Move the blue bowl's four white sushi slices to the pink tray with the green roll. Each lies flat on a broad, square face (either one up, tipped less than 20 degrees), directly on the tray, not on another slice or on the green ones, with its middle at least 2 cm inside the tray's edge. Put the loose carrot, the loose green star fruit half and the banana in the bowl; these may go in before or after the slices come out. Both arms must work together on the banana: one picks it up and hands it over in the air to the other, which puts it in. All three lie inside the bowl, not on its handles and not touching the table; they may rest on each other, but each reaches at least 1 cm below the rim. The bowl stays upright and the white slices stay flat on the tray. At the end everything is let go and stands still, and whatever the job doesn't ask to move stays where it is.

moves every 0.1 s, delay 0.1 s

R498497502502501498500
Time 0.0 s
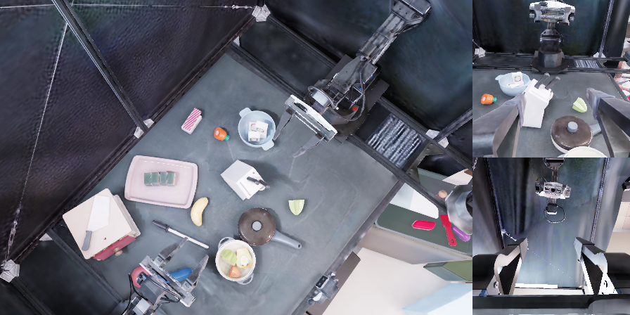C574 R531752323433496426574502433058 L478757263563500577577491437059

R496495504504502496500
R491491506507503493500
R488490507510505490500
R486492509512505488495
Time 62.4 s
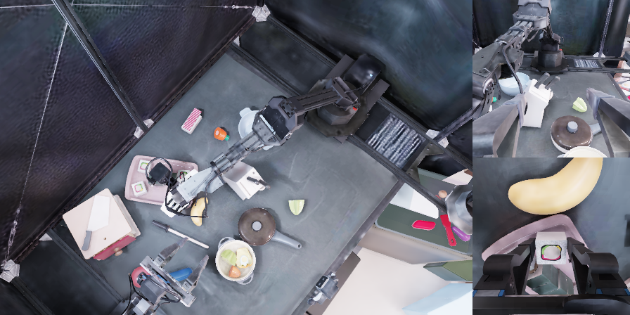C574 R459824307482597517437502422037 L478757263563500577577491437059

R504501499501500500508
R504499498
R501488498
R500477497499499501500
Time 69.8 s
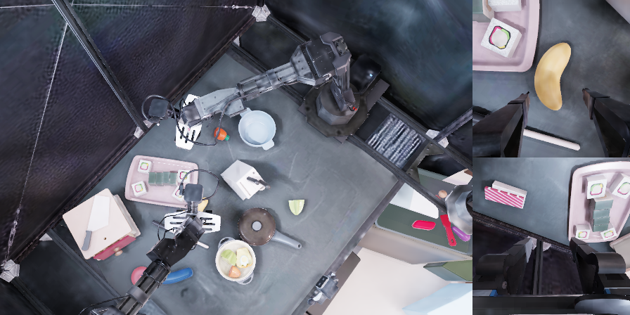C574 R462788346464593507480500402046 L472810292502590544600499497051

L497512495
L497511495
L497510495
L497509495
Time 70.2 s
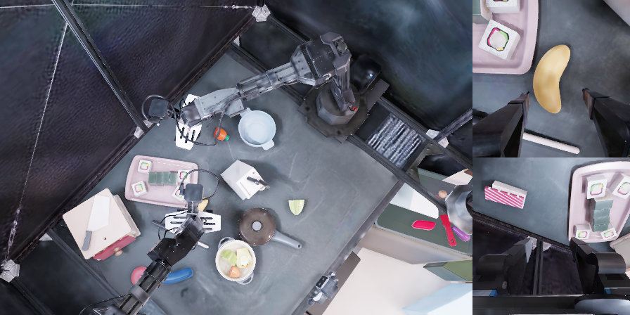C574 R462788346464593507480500402046 L472811292502589545600499497051

L496508495
L497508495
L498506496
L498505497
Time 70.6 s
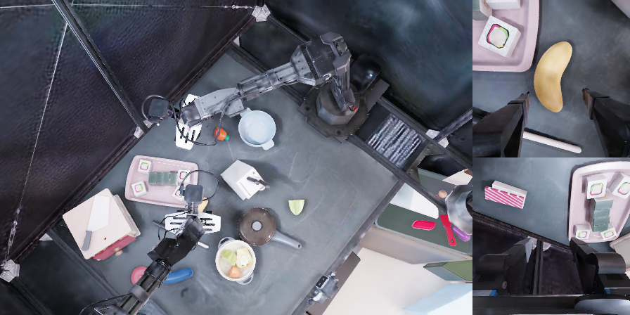C574 R462788346464593507480500402046 L472812291502590543600500497051

L499502499
hold
hold
hold
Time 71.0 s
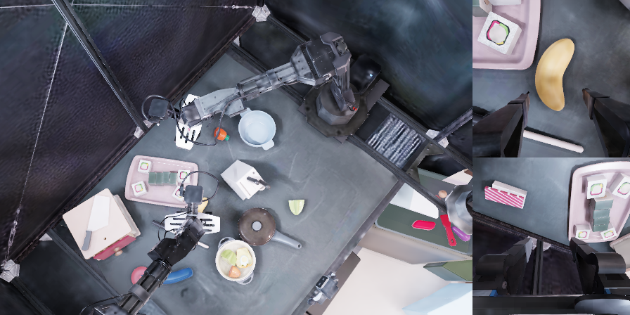C574 R462788346464593507480500402046 L472813291501590543600500497051

hold
L500502499499497500500
L499506498499495500500
L499513498500496500500
L500521498
L501522499
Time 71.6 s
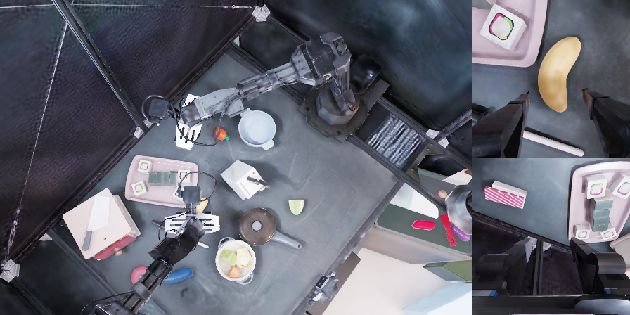C574 R462788346464593507480500402046 L470817291499591542600500502051

L501520499
L502516499
L502515499
L501509499
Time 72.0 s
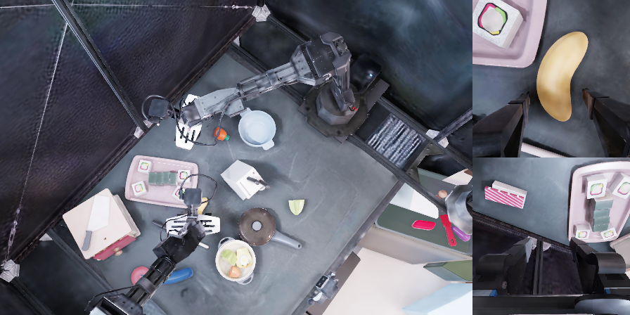C574 R462788346464593507480500402046 L470823291499591543600500502051

L502503499
L501501498
hold
L502500498500500500460
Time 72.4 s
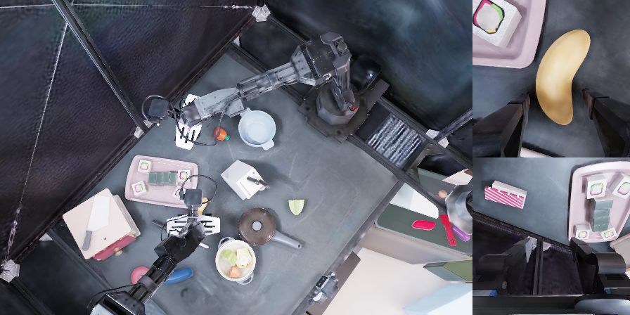C574 R462788346464593507480500402046 L470824291499590543600500502051

L502500499500500500460
L502500499500500500473
L502500499499500500481
L501500499500500501482
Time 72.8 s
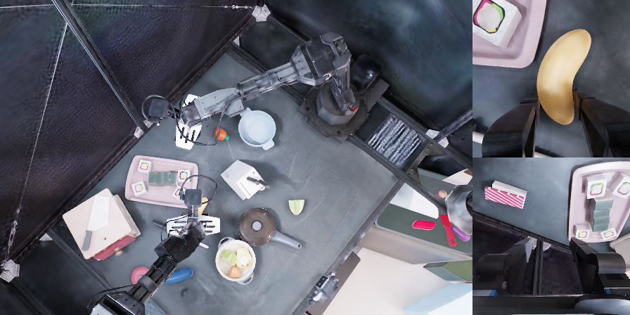C574 R462788346464593507480500402046 L471824290499590543600500502030

L502500499500501500482
L502489501501500500490
L503477504501500499490
L499466508502501498490
L496458513503502497490
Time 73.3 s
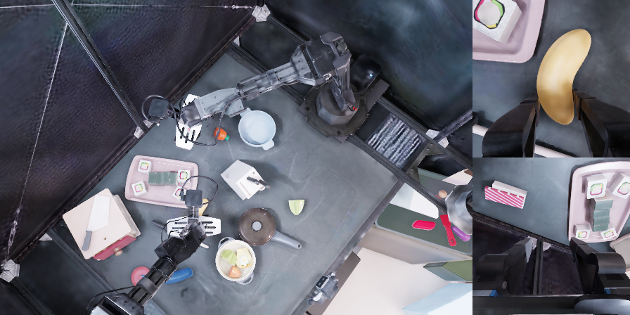C574 R462788346464593507480500402046 L471821289499591541600501500030

L483464514501503498490
L473471516500505498490
L467477516499506499490
L468478516499507499490
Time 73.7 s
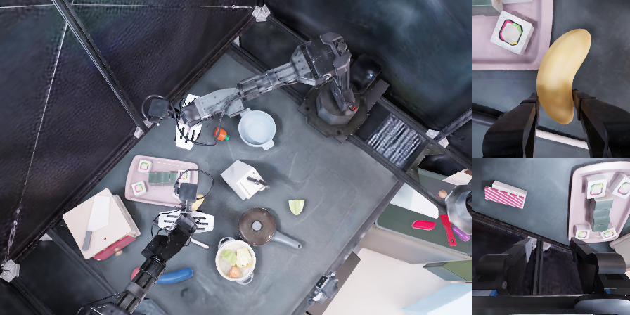C574 R462788346464593507480500402046 L464813292502592539600501491030

L469478515499507499490
L469478515499507499490
L469480516499508499490
L469482517499509499490
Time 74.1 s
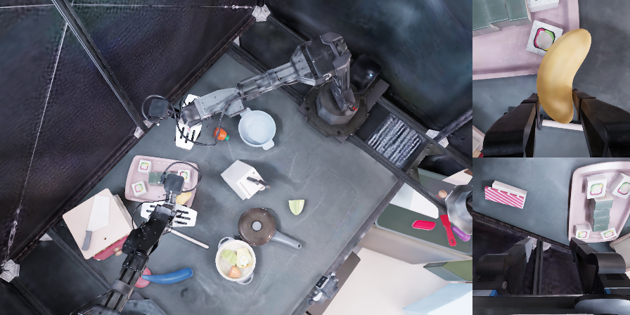C574 R462788346464593507480500402046 L454809295506594533598501478030

L471484518499511499490
L471487519499513499490
L474488523502515498490
L477487527505517497490
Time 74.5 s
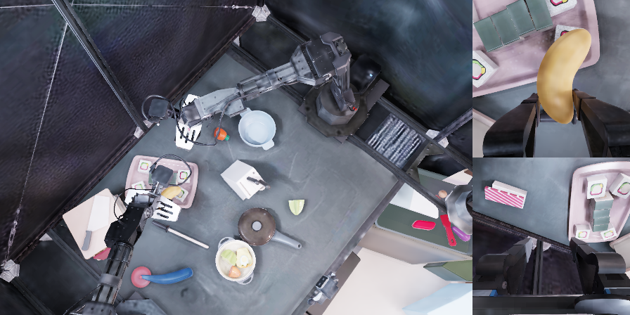C574 R462788346464593507480500402046 L445805300512595529591500460030

L482487530508517496490
L487488531509517495490
L492490531510516493490
L495491531510517492490
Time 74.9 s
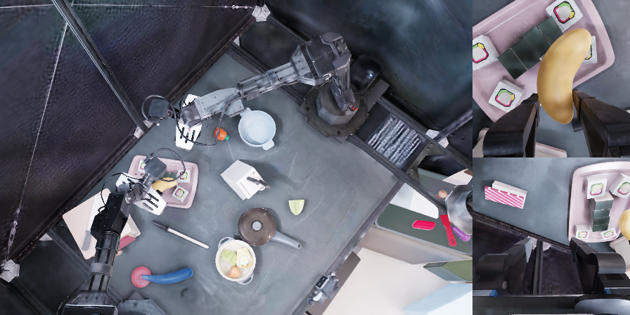C574 R462788346464593507480500402046 L441804308525592531578500438030

L497492531510516491490
L497492531510515490490
L499491531510515490490
L500490531510515489490
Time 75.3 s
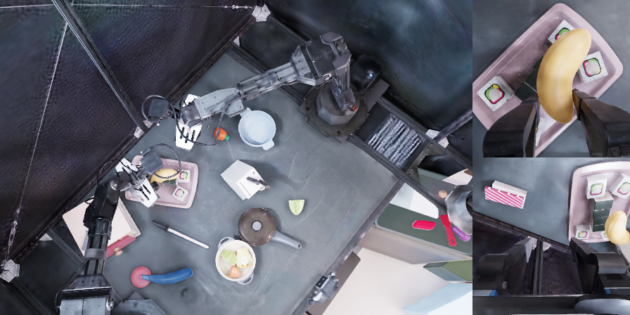C574 R462788346464593507480500402046 L442804317542585532562499421030

L503491529509515488490
L505491527509515487490
L509491525509515486490
L511490524509514485490
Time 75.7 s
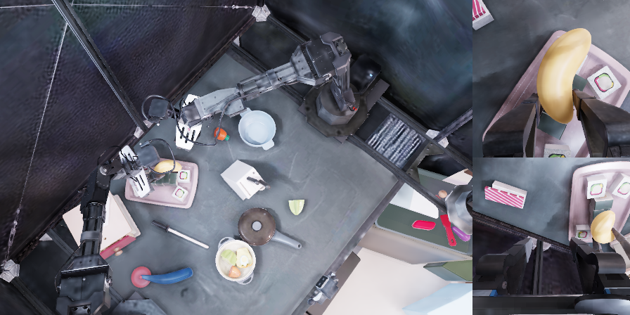C574 R462788346464593507480500402046 L445804325559576527543499410030

L517490521508513484490
L520489520508512483490
L525488518508512482490
L529488515508512481490
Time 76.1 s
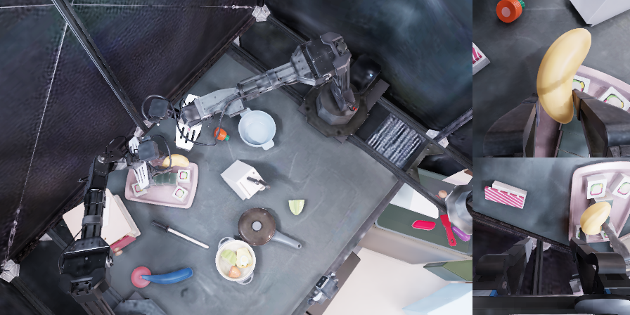C574 R462788346464593507480500402046 L453805330577561520527498404030

L531489514507511481490
L533489511507510481490
L533487509506509482490
L528487508505507484490
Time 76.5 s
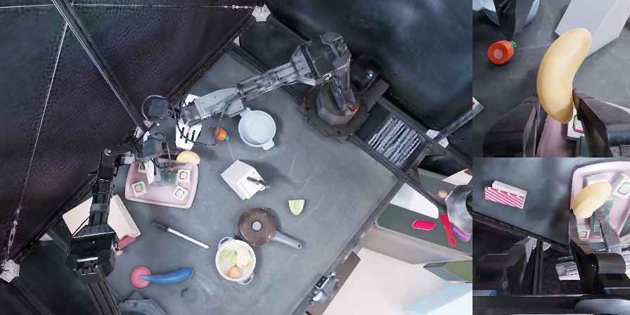C574 R462788346464593507480500402046 L464805333590543511514498401030

L521487507505505488490
L516487507505504489490
L513486507505504490490
L511487507504503492490
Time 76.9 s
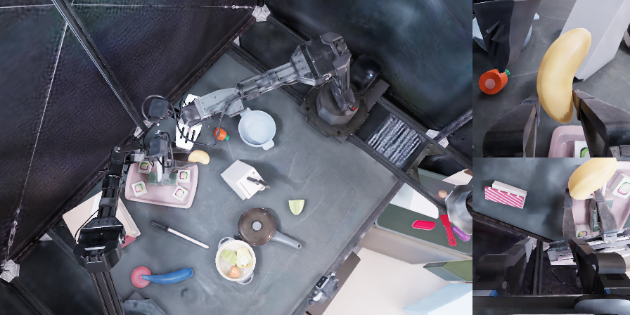C574 R462788346464593507480500402046 L471806333595531506507498400030

L510486506504503493490
L509487505505502494490
L506486505505502495490
L506488504504502494490
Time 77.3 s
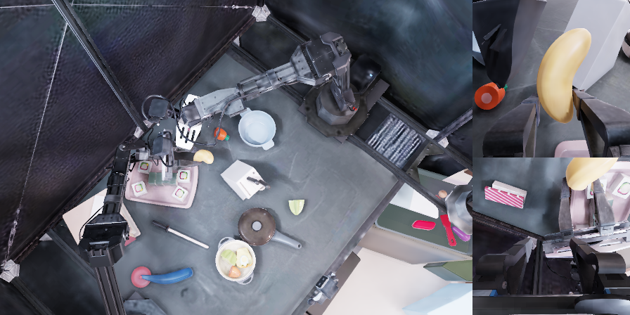C574 R462788346464593507480500402046 L475806334597526503503498400030

L506488504503502493490
L505489504502501494490
L502488505503500496490
L501487504503500497490
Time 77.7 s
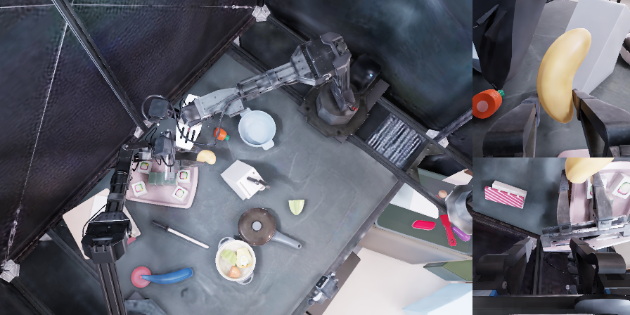C574 R462788346464593507480500402046 L477806334598521501501497400030

L498487505504499498490
L499487504504499498490
L499486504504499498490
L498488504
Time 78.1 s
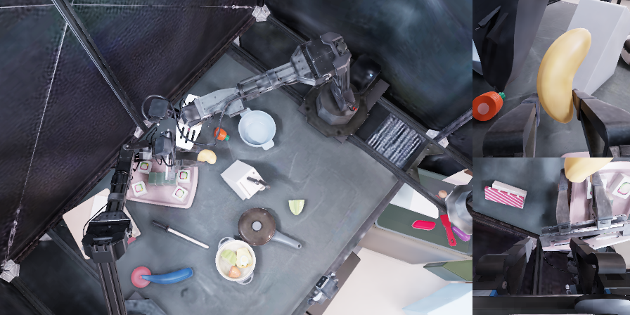C574 R462788346464593507480500402046 L477806334598520501502498400030

L498489503
L499491502
L499493501
L499495501
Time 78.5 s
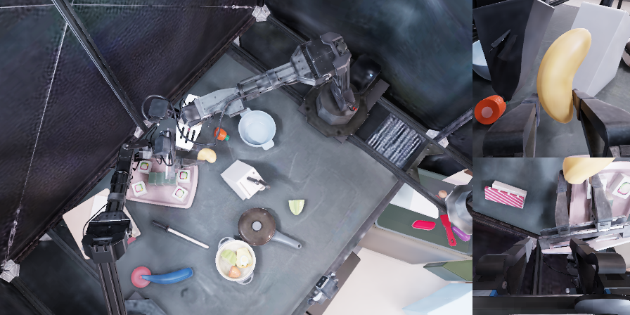C574 R462788346464593507480500402046 L477804335598519502502500400030

L499497501
hold
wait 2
R506500496503501500500
R513500491505501500500
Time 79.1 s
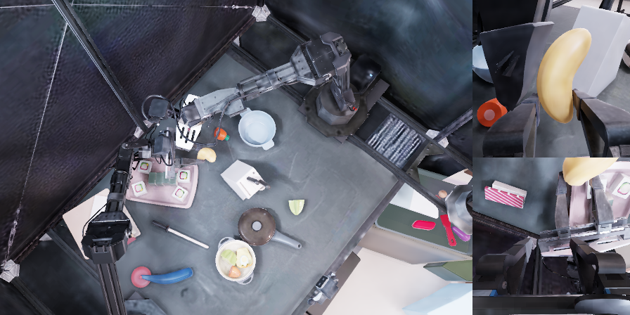C574 R462788346464593508480501402046 L477803335598519502501501400030

R523500482510501500500
R530501475514501500500
R533503472517501499500
R530504475517501499500
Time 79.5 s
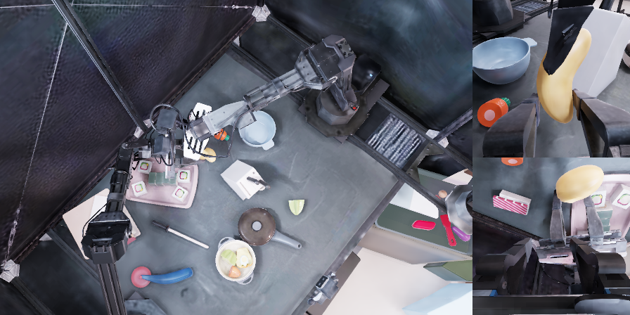C574 R471787339464591522477514404046 L477803335598519502501501400030

R524505481514502499500
R519507485512501499500
R514508487510501498500
R511507487508500499500
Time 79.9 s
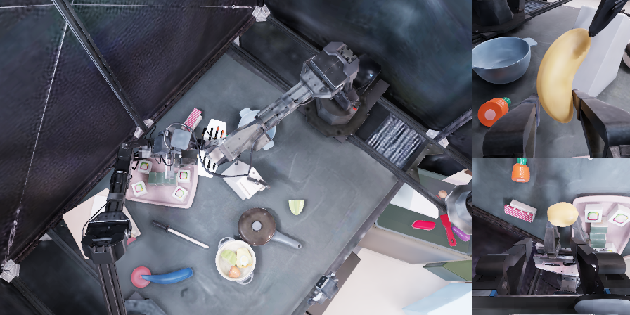C574 R479787334465587535475527407046 L477803335598519502502501400030

R508506489507500499500
R506506491506501500500
R505505491505501500500
R503505493504500500500
